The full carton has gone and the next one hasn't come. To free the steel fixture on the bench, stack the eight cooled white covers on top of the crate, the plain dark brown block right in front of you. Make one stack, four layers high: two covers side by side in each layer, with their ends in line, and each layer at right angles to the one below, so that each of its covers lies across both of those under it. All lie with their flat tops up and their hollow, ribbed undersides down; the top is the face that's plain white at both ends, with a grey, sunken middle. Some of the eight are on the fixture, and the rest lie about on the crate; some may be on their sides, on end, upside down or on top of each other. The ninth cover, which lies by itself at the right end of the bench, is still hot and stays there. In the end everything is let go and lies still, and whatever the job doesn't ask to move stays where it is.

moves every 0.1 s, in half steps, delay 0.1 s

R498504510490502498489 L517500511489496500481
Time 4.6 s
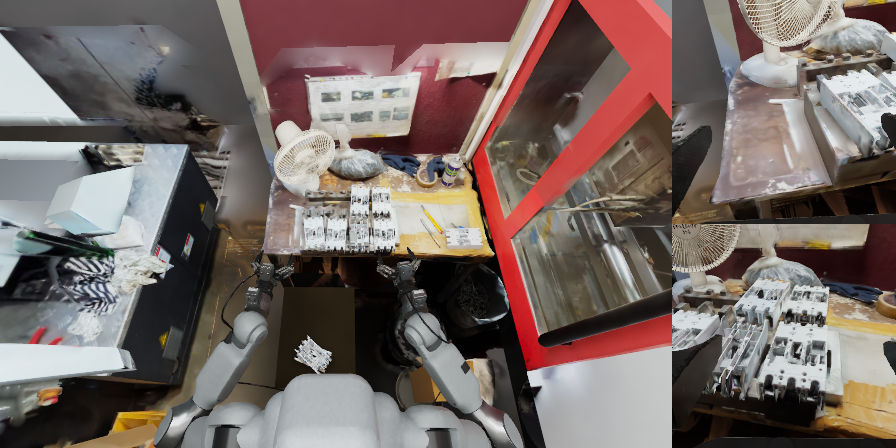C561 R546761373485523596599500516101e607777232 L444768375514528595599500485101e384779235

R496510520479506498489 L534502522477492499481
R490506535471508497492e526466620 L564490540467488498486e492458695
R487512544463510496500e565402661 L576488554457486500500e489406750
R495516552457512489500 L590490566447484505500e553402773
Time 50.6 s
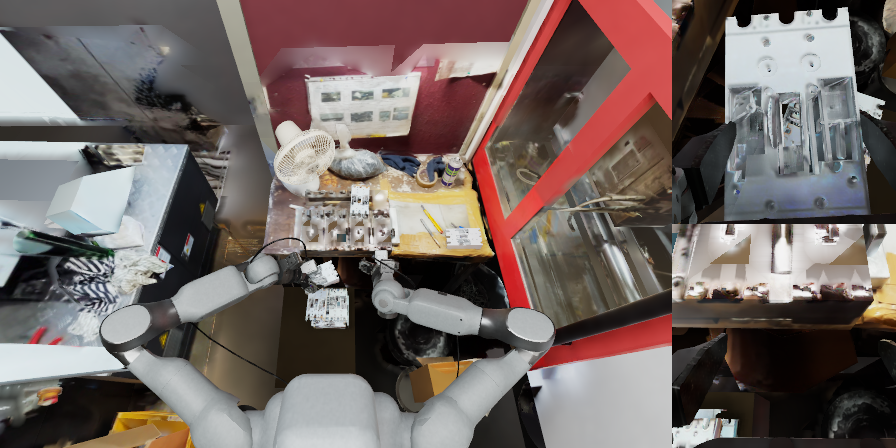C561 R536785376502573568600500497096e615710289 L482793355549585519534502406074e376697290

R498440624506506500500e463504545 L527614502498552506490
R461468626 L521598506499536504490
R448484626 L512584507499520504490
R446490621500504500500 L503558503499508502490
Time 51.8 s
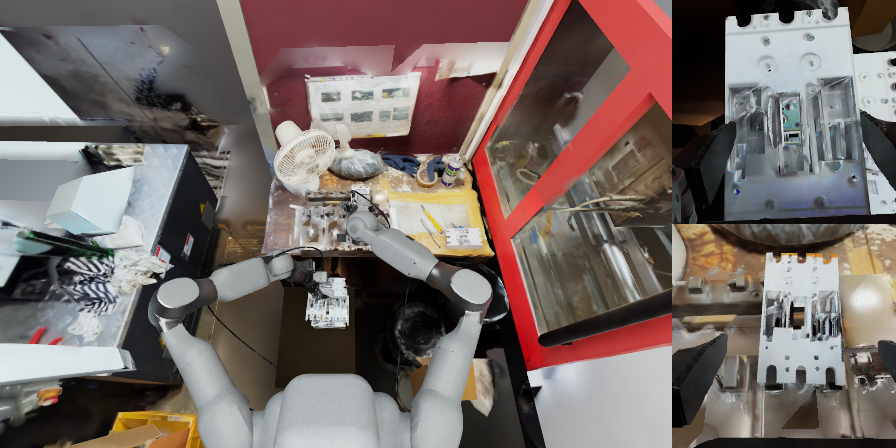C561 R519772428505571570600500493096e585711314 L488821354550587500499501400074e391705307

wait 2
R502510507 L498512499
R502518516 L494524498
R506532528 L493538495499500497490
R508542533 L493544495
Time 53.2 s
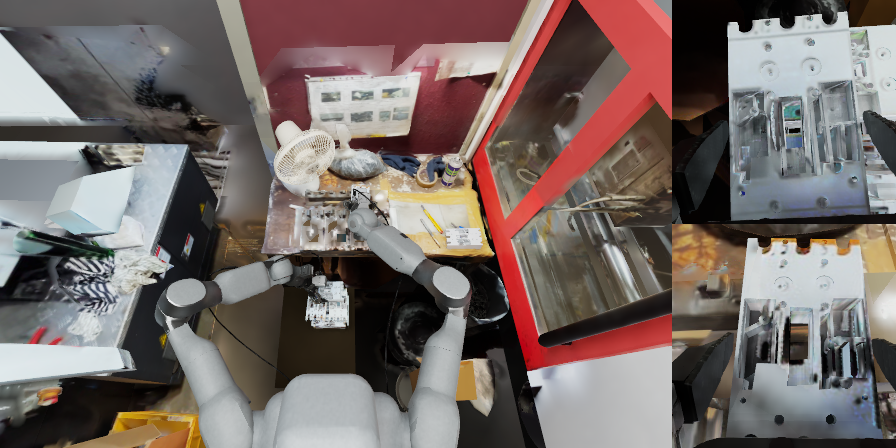C561 R521789441505571570600501493079e576719317 L487832354551586501500501400084e392711308

R500500500500500500460 L501484498
R502500501500500500460 L499464497
R500480500500500500460 L489440500e472476478
R502458501500500500460 L478426502e462472470
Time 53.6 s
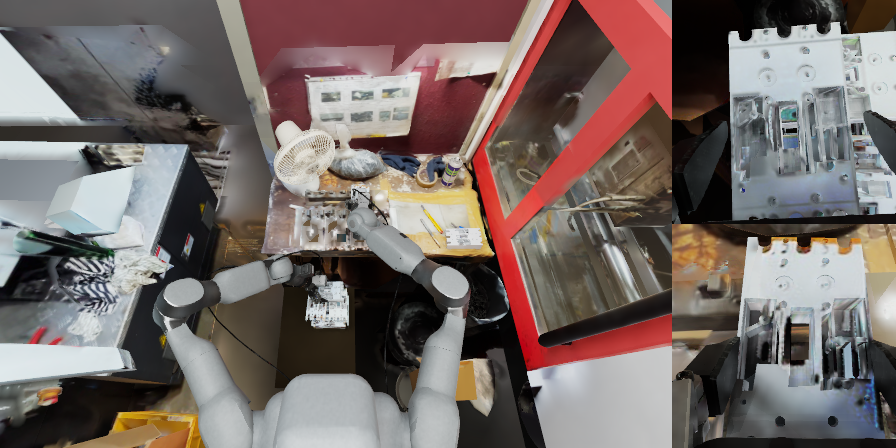C561 R521788441505571570600500493074e576718317 L487827353550586500499500400084e391709307

R496428488501496498490 L450422506501500498516
R490408477502490501490 L427426505501500498516
R471428433502472501490 L412436506502498501512
R460456396500458500490 L411446503
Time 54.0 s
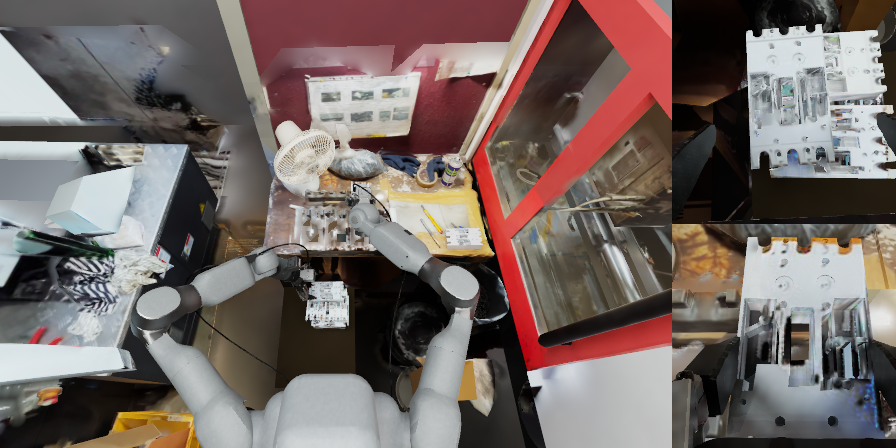C561 R520776436501571570600500499074e582713315 L475813354551586500499500400098e382703299

R450486371498452499490 L426456501
R445494366500452500490e584492445 L438464504e465498458
R447498367501452498490 L456474502e476504469
R449498368498452499490 L473480504
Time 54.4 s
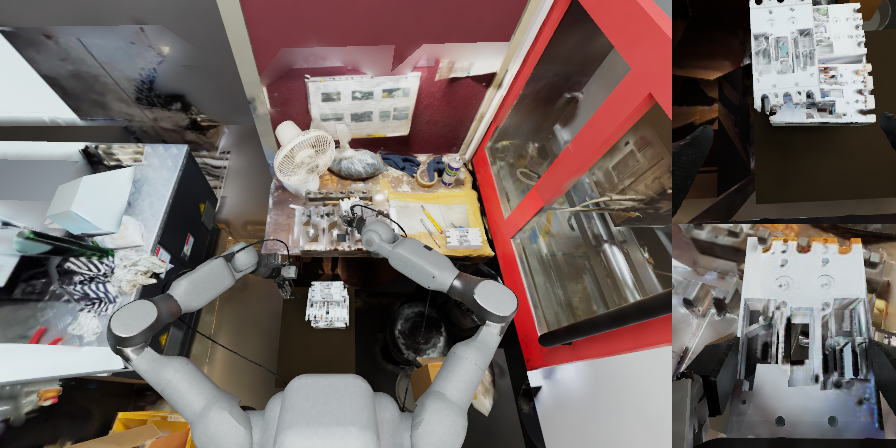C561 R512773412479572566595499531074e599709305 L461805354550586500499500400099e374699290

R451496369498452499490 L486490503
R456494371501454498490 L495494502
R456500371498452499490e539472455
R455506370498452499490e531468459
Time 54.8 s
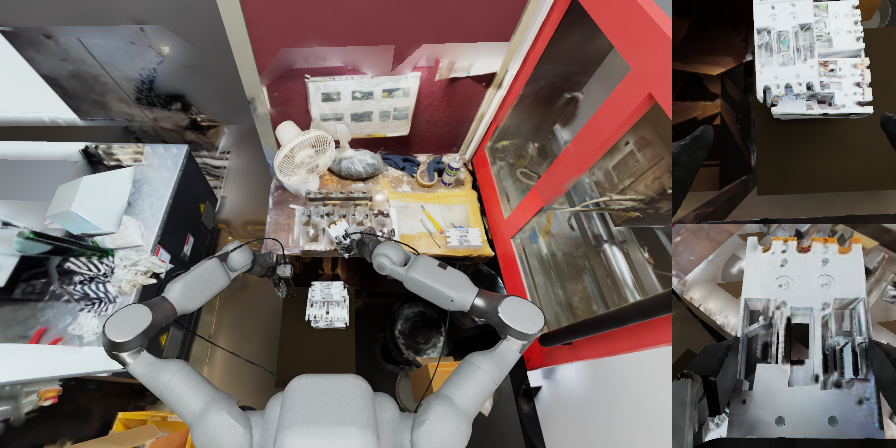C561 R502773385458573555579499561074e611708295 L458803354551586500499501400099e373700287

R464526380501452498490
R461546381498450499490
R468576395496452499490
R472592407498454499490
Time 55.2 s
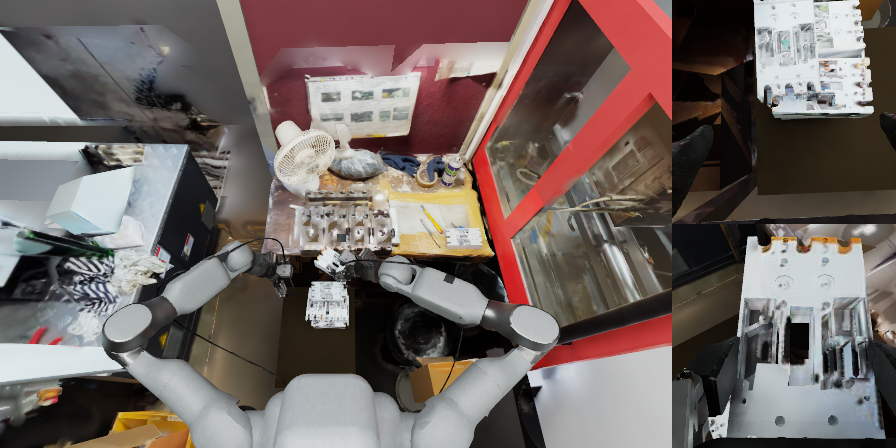C561 R492781359440573534547498588074e615706290 L458803354551586500499501400099e373700287

R477604411496456499490e486510520
R477606416496456499490e476514529
R479602423497458497490
R480600430497462497490
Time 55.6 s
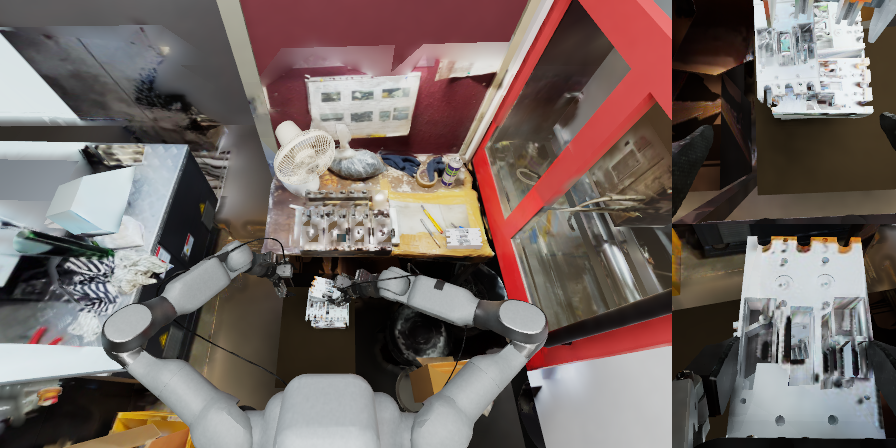C561 R488799343434574514520499598074e612709293 L458803354551586500499501400099e373699287

R485588447498470499490
R492578465498480499490
R499558487498492499490e487536512
R500542496e494532504
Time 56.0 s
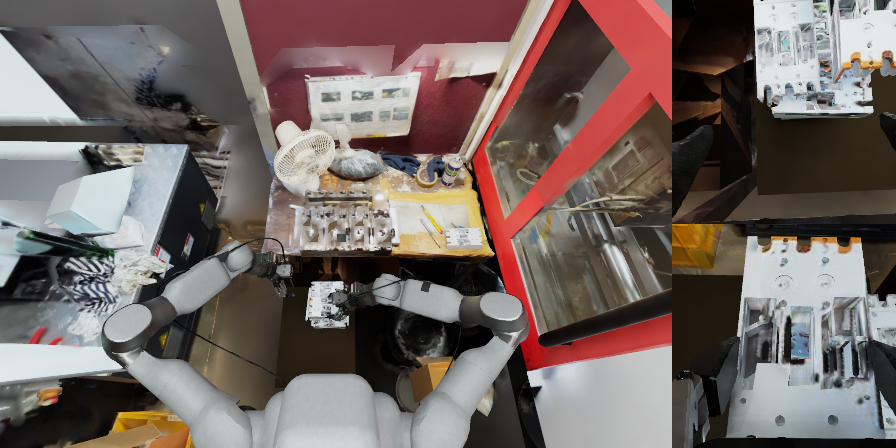C561 R485818333433575500500500600074e607715299 L458803354551586500499501400099e373699287

R497518501
R497504503
R497496503
R499496504
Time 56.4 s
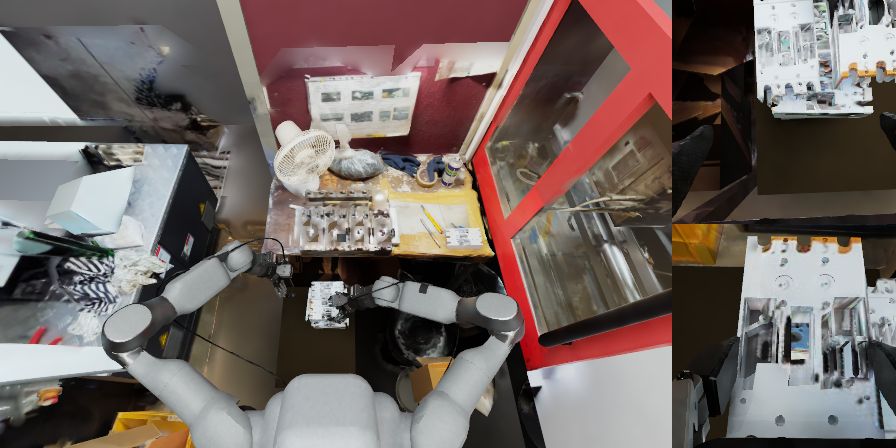C561 R485820333433574500501501600074e606718299 L458803354551586500499501400099e373699287

R499496504
R497496503
R499498502
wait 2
R500510500
R500520500
R499532497499498497490
R500538496
R501534496
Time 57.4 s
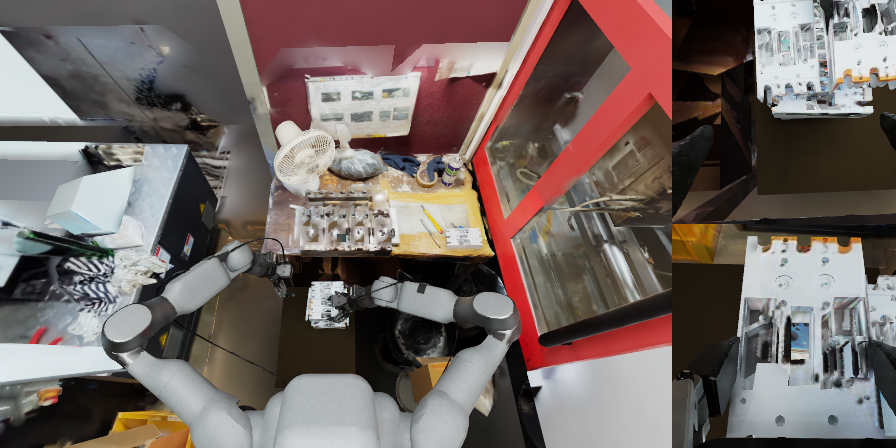C561 R484824333433575500500500600074e605720300 L458803354551586500499501400099e373699287

R503530497
R501520498501500498506
R501514496
R501508496498500499514
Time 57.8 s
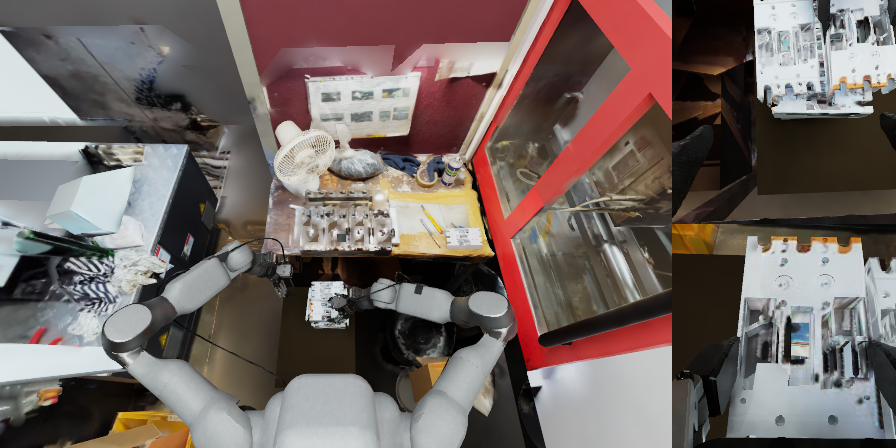C561 R485828333434575500500500600074e603722301 L458803354551586500499501400099e373699287

R501504496498500499507
hold
R500502496
R500486496
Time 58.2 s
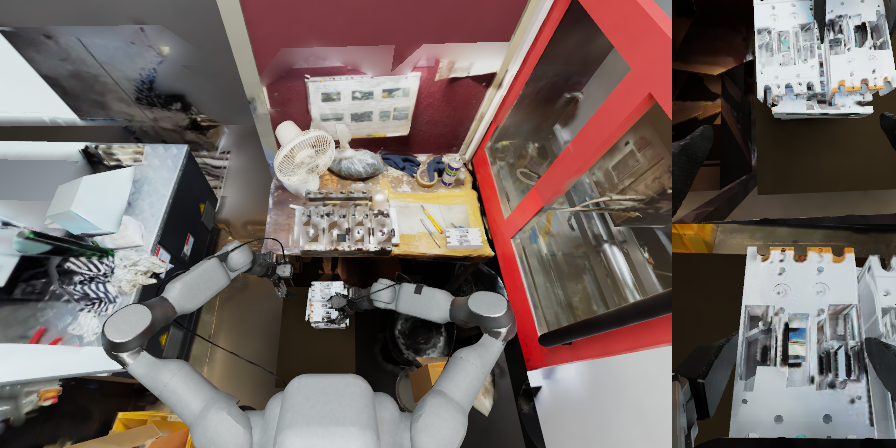C561 R485829333434575500500500600081e604721301 L458803354551586500499501400099e373699287

R501468496
R504442500
R509426504
R525416503502498501519e541472462
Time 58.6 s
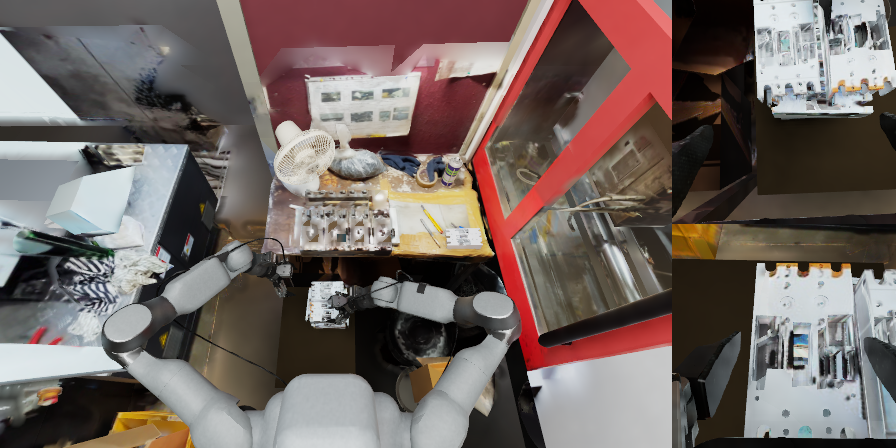C561 R486822333434576499500501600081e606718299 L458803354551586500499501400099e373699287

R540416501502498501519e550474451
R542430504501502503514
R536442501
R529462498
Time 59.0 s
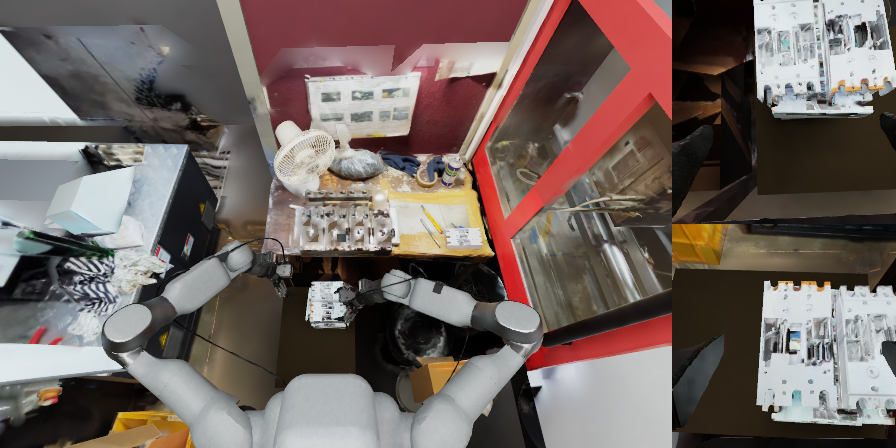C561 R493807333434575499499500600099e614713292 L458803354551586500499501400099e373699287

R519472501
R509486499
R504494501
hold
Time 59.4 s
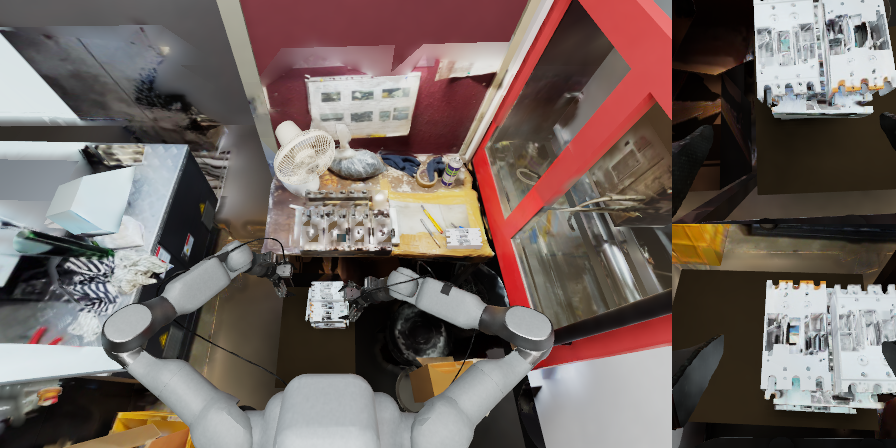C561 R496802333434575500500500600099e616711288 L458803354551586500499501400099e373699287

hold
hold
hold
hold
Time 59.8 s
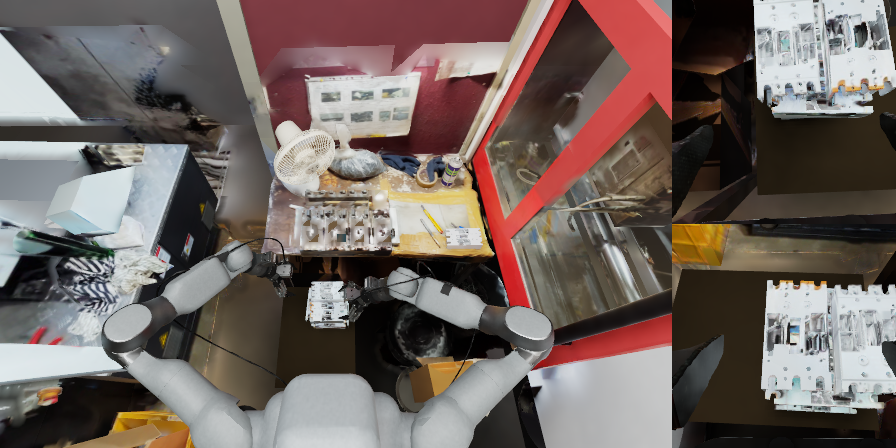C561 R496802333434575500500500600099e617711288 L458803354551586500499501400099e373699287

hold
hold
hold
hold
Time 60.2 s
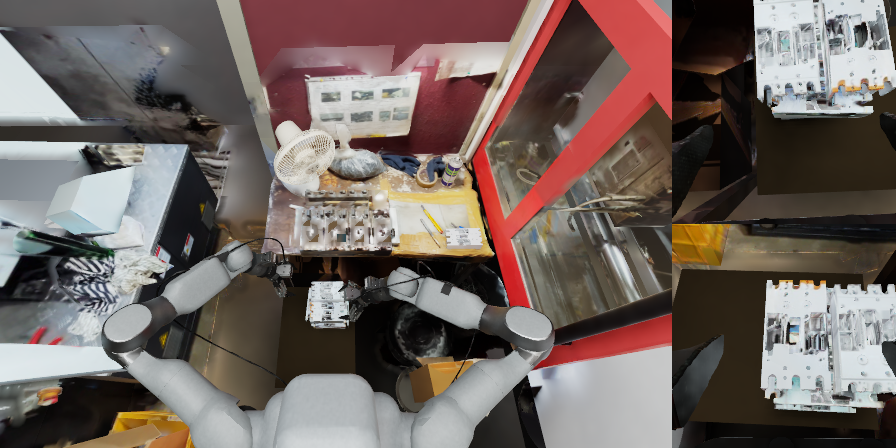C561 R496802333434575500500500600099e617711288 L458803354551586500499501400099e373699287

hold
hold
hold
hold
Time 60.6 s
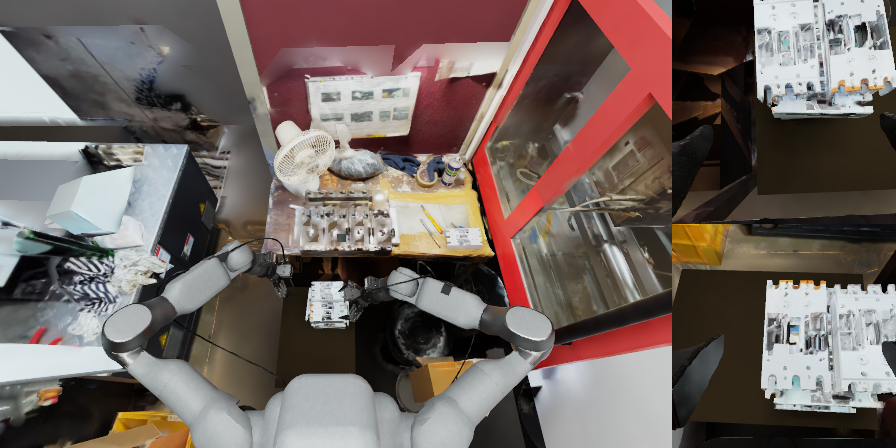C561 R496802333434575500500500600099e617711288 L458803354551586500499501400099e373699287

done
